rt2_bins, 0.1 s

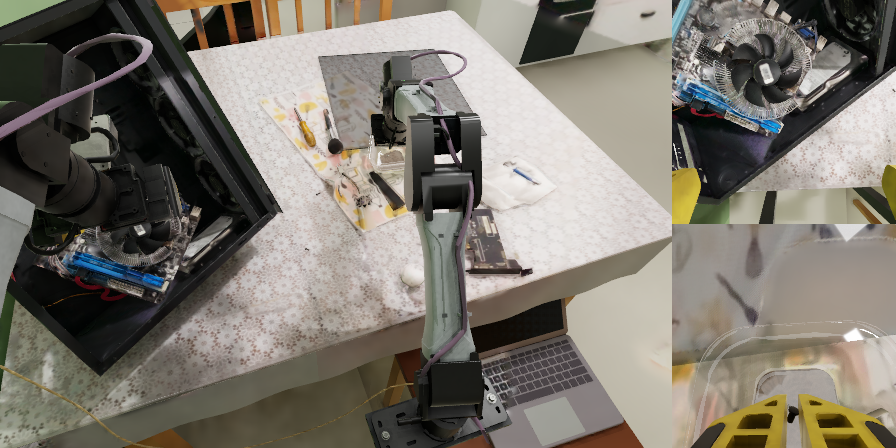R 577 -357 49, 49 -16 -86, -27 -96 2, 6. L 276 145 315, 49 -2 -87, 0 -100 2, 94. Camera -124 -5 719, 59 -18 -78, -30 -95 -1

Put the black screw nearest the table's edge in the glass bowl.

0 128 128 128 128 128 128 244 128 128 128 128 128 128 0
